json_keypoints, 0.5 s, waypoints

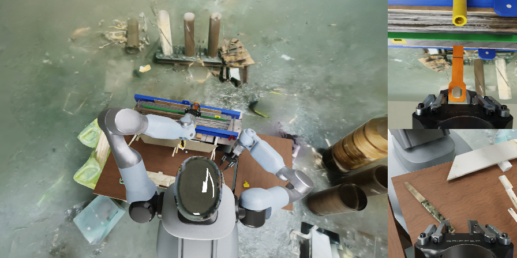R 300 -150 489, -38 42 -82, 58 80 15, 33. L 592 27 783, 85 -15 -51, 17 98 0, 31. Camera -101 0 1794, 46 3 -88, 4 -100 -2
{"right": {"points": [345.5, -201.1, 587.9, 285.0, -171.4, 485.2, 315.7, -129.2, 492.9]}, "left": {"points": [490.0, 45.3, 843.8, 596.2, 52.5, 782.8, 587.2, 2.0, 782.8]}}

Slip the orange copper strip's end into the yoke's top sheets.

{"right": {"points": [342.4, -164.1, 596.1, 280.8, -182.1, 491.2, 284.3, -128.6, 493.8]}, "left": {"points": [490.0, 45.4, 843.8, 593.5, 37.2, 782.7, 590.0, 17.5, 782.7]}}
